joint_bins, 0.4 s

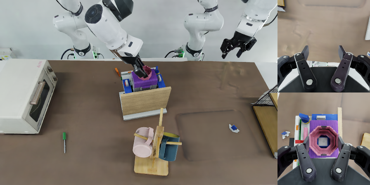R joints 21 5 9 -100 31 115 -80, 487 10 293, -10 50 -86, 98 20 1, 62. L joints -12 -28 5 -124 2 97 -8, 410 430 316, 0 0 -100, 11 -99 0, 71. Camera 1031 -35 884, -58 3 -81, 1 100 2

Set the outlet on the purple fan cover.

130 119 130 114 127 146 153 64 128 128 128 128 128 128 128 203
